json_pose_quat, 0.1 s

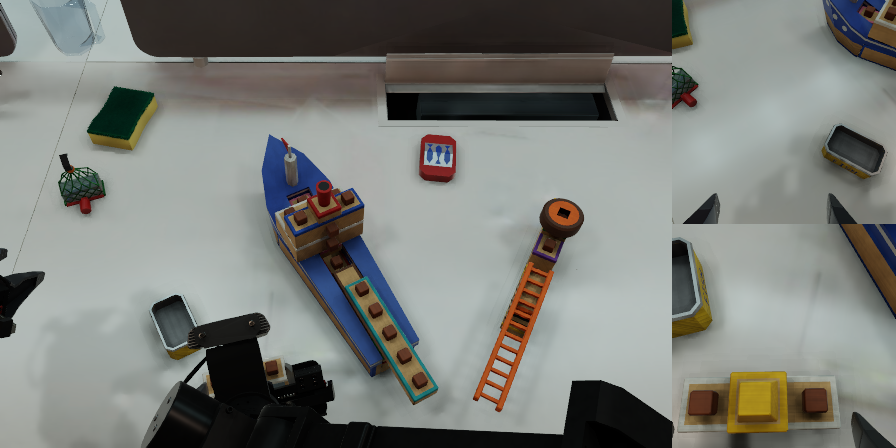R 241 96 63, 68 17 -71, 27 -96 2, 87. L 305 321 187, 67 -38 -64, -49 -87 0, 51. Camera -3 -8 719, 57 2 -82, 3 -100 0
{"right": {"position": [0.241, 0.096, 0.063], "rotation": [0.040, -0.915, -0.129, -0.380], "gripper": 0.087}, "left": {"position": [0.305, 0.321, 0.187], "rotation": [0.109, 0.877, -0.227, 0.410], "gripper": 0.051}}

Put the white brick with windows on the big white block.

{"right": {"position": [0.248, 0.101, 0.054], "rotation": [0.051, -0.916, -0.133, -0.376], "gripper": 0.089}, "left": {"position": [0.305, 0.322, 0.187], "gripper": 0.052}}
